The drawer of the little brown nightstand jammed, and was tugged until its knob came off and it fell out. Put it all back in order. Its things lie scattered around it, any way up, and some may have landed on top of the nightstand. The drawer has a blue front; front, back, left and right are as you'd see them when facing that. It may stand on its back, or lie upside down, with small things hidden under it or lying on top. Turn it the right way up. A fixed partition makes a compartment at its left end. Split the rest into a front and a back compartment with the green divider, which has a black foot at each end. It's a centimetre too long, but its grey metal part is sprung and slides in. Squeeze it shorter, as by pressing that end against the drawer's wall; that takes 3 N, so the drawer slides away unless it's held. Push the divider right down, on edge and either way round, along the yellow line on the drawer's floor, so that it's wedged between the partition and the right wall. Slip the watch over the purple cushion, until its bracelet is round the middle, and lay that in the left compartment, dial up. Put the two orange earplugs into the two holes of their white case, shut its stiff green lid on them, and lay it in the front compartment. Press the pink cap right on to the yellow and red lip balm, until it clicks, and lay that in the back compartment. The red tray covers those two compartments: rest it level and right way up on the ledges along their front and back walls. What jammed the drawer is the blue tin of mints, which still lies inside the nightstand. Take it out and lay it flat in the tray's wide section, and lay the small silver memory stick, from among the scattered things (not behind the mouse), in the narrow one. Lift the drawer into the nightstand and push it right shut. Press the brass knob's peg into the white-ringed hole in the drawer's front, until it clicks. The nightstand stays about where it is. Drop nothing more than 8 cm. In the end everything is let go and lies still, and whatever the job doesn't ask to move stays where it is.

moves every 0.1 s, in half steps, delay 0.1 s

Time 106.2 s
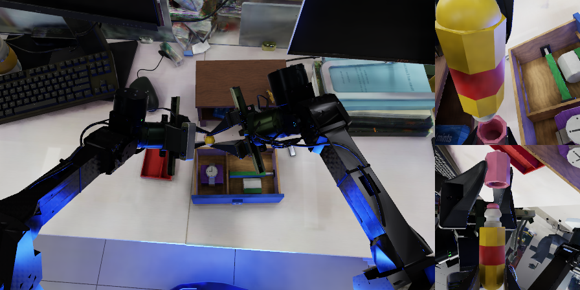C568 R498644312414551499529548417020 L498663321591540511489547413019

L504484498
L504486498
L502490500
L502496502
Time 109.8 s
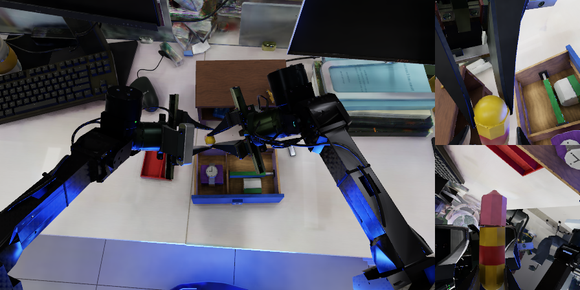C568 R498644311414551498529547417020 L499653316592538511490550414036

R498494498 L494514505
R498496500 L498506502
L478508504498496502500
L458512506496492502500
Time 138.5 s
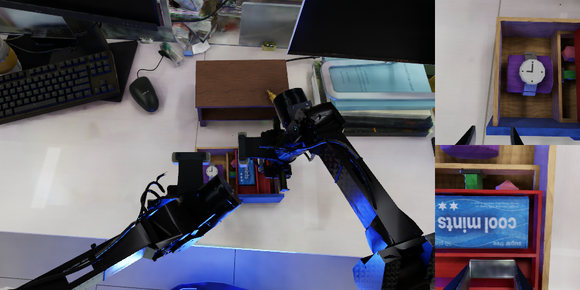C568 R529679310468595501500498600040 L489668292500586551600501499027

hold
hold
R500480500
R500462500
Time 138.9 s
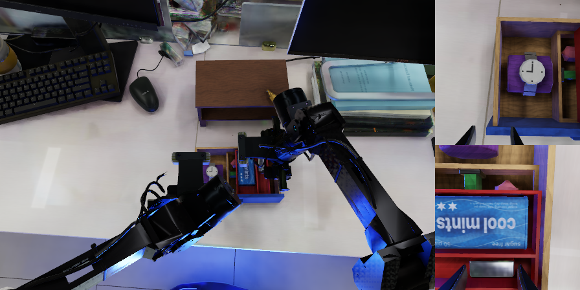C568 R529679310468595501500499600042 L489668292500586551600501499027

R505450487502526502490
R510444475502552504490
R513448473505576508480
R514458475507590509485
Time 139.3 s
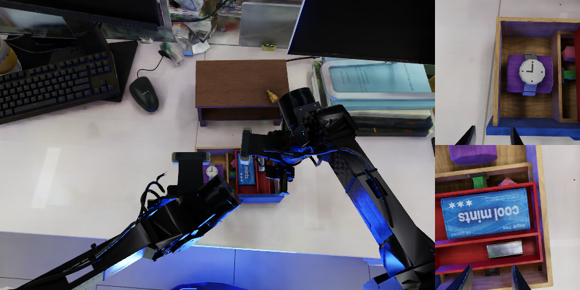C568 R531669304469594513533498594022 L489668292500586551600501499027

R516474474507596509492
R514478477507598509500
R516484478509598509500
R518490476509598509500
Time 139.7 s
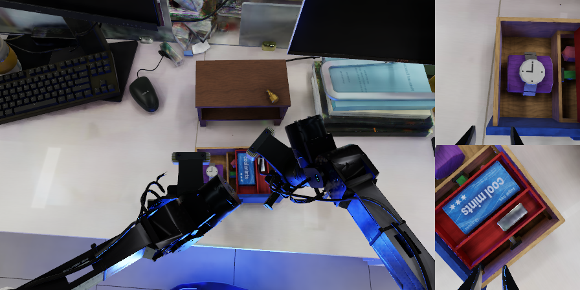C568 R533667298478593530576497565018 L489668292500586551600501499027

R520496476509600509500
R520500476509600511500
R516502482509580509500
R513500489507562507500
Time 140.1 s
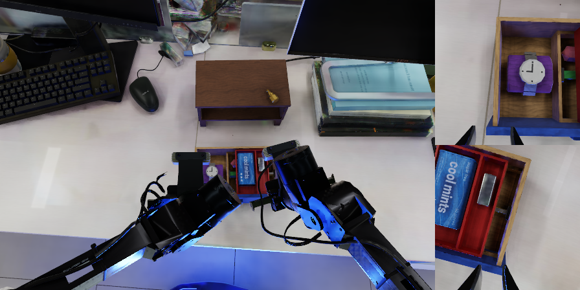C568 R537668292496592540599498515018 L489668292500586551600501499027

R508496499507536505500
R506494503504516502500
R504494504504506500500
R504494504
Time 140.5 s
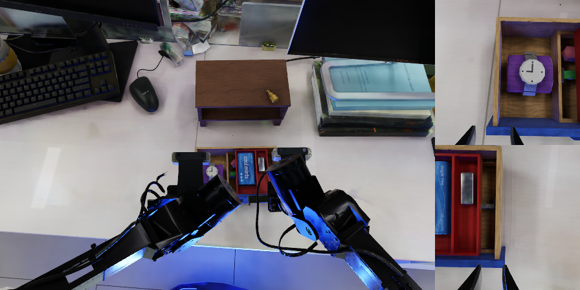C568 R537668291500591541600500500018 L489668292500586551600501499027

R503494506
R503494506
R502494504
R500496504
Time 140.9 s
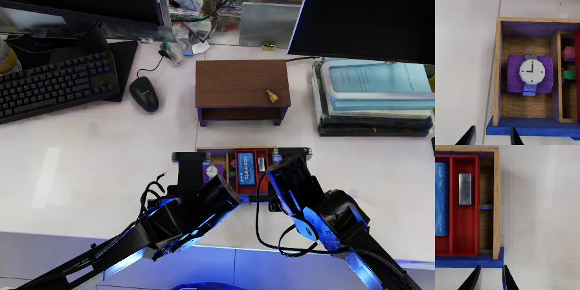C568 R538668292501591542600499499018 L489668292500586551600501499027

R500496504
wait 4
R499522510 L499512508500500498492
R498544520 L500526516500500500492
R499562526 L501542526500500500491
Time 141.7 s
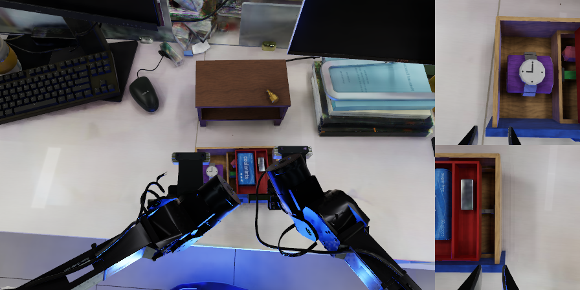C568 R537670294501590543600500499018 L489670293501586551600500499020

R499566530 L501552532498500500494
R496548522 L503548528
R495532515 L504538524
R495516507 L504526516
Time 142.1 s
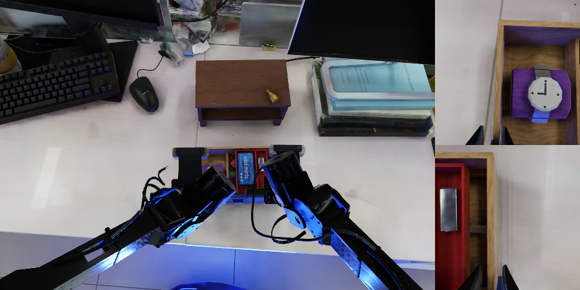C568 R537679299501590544600499498018 L489679299500587550600500500015

R496512500 L503520510
R498508496 L503512506
R497508494 L502508502
R497508494496498500483 L500504500500500500486
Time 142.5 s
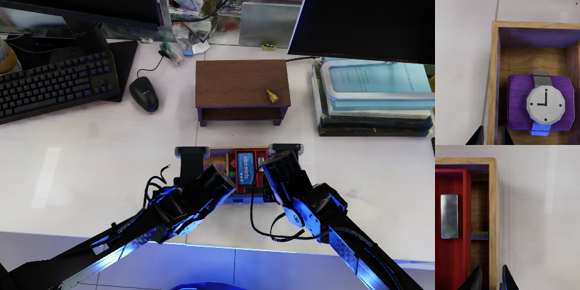C568 R537680299501590544600500498018 L489680299501586550600500499015

R500506496498498500483 L500504500500500500486
R498502496498498502495 L500504500
R498502498 L502504500
L502504500
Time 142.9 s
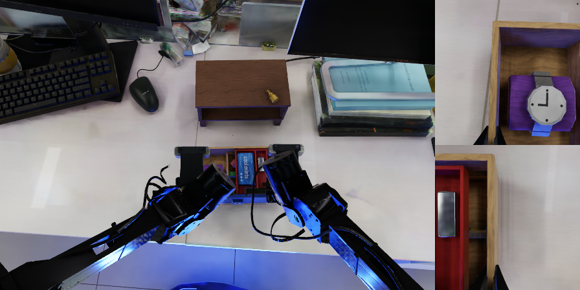C568 R537680299501590543600499499005 L489680299500586550600500499005

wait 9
R500478500 L500478500
R500452500 L500452500
R508440517506498499496 L505440514506498499496
R514434539516498498496 L509432533514496501496
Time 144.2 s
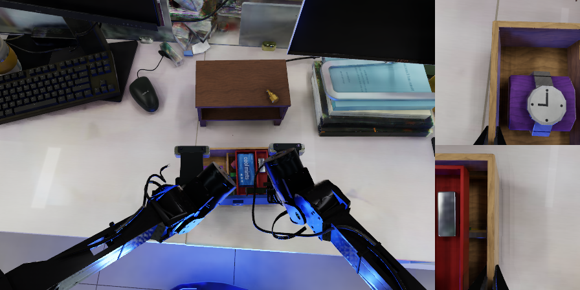C568 R538676298500591541600500499005 L489676299500587548600500499005

R522456564524494498496 L519454554522494500496
R530476578526494498496 L528478566526492499496
R523484576522494498496 L524486566522494498496
R511482569518496498496 L512482561518494500496
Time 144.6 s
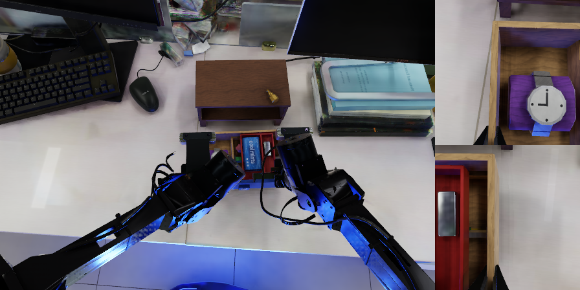C568 R542674310499587550600500503005 L494674309498582557600500503005

R502476546514498501496 L504476542514496501496
R501476528512500499496 L501476526512498499496
R502478516510500499496 L499478514508498499496
R502478516510500499496 L501478514508498499496
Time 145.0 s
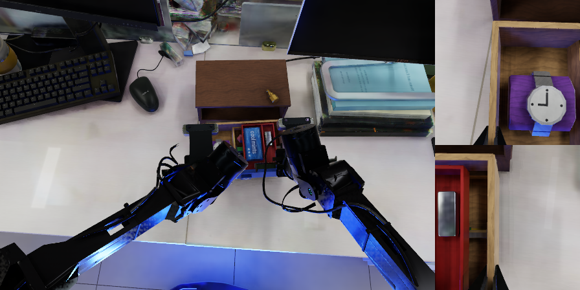C568 R542674313498586551600500503005 L494673312498581558600501503005

R501478514510500499496 L501478512508498499496
R501478514508500499496 L501480512508498499496
R503482512508500497496 L503484510506500499496
R503486506 L503488506
R502492504 L500492504
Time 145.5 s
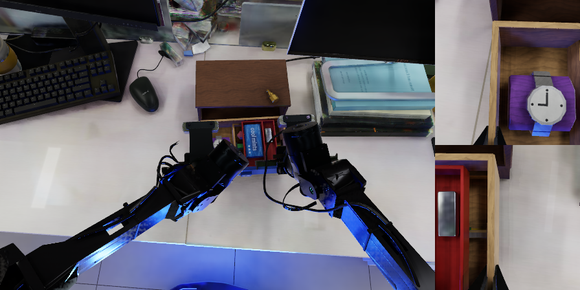C568 R542672315498584554600500503005 L494672313497580560600501503005

R502496502 L500494502
R500496502 L498496500
hold
hold
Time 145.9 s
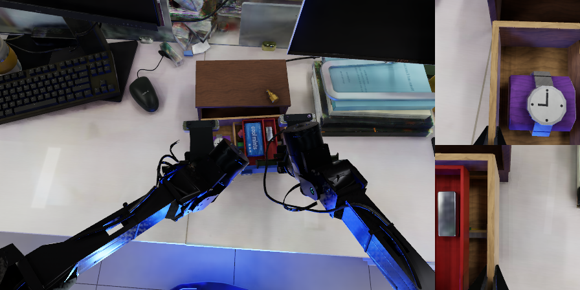C568 R542671315498584554600500503005 L494671313497579561600501503005

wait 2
R501502510 L499502506
R500502518 L499502514
R500502522 L500502520
R502506520 L504506520
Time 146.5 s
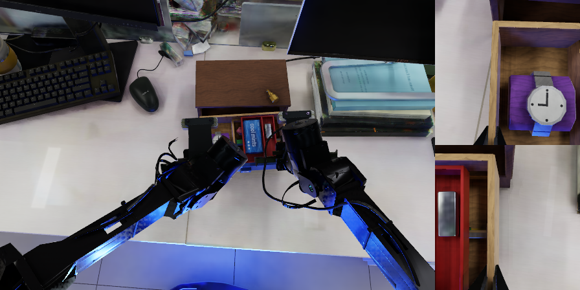C568 R542670317498583556600500504005 L493670316497579562600501504005

R509508511 L511508511
R516508502 L517508504
R508508499496506500496 L507508509498504498496
R496508498496510500496 L498508516498508498496
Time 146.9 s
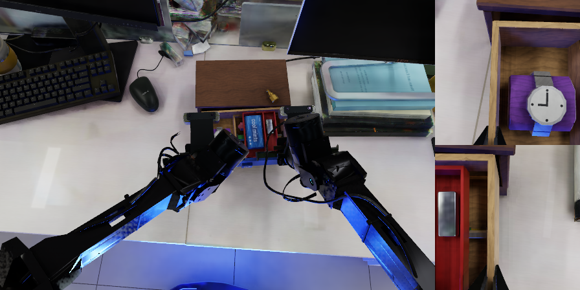C568 R543670319498583556600500503005 L495670318498579562600500503005

R496516496496510500496 L497516512498510500496
R496526496496506500496 L496524504
R498520496 L498518500
R500514498 L500510500
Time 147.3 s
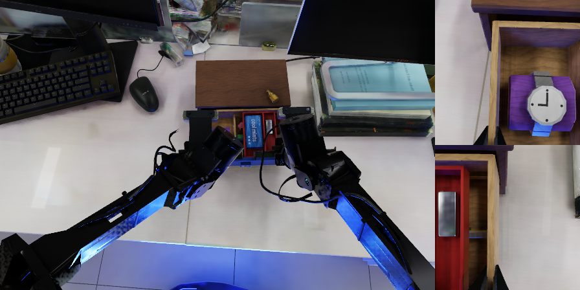C568 R542672319501583556600499500005 L494672320500579561600500500005

R501510506 L499508508
R499508514 L498506516
R500500520492502501496 L500498522494502501496
R500494520488502501496 L502492522490502501496
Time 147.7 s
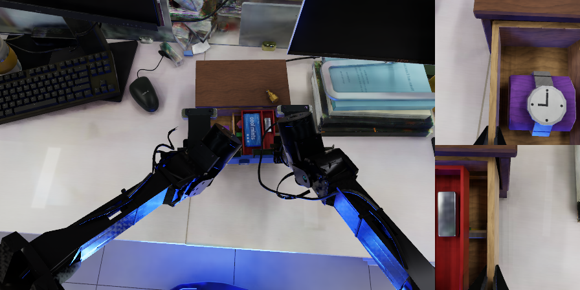C568 R542671322501584554600499500005 L493671323500580560600500500005

R501498510490502501496 L503496512492502501496
R502502502 L502500504
R504504502
R504504502 L502502502
